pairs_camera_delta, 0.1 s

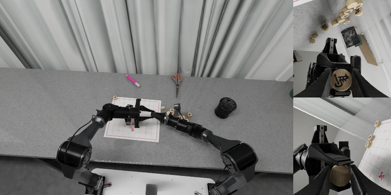R 38 86 870, -93 -31 20, 15 17 97, 25. L 21 86 873, 93 11 36, 4 -98 18, 25. Camera 905, 0 -57 -82

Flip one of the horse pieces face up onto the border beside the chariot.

R: position x=+0 y=+0 z=+0 rotation rx=+0.0 ry=+0.1 rz=+0.0 grip=+11 | L: position x=+0 y=+0 z=-2 grip=-7
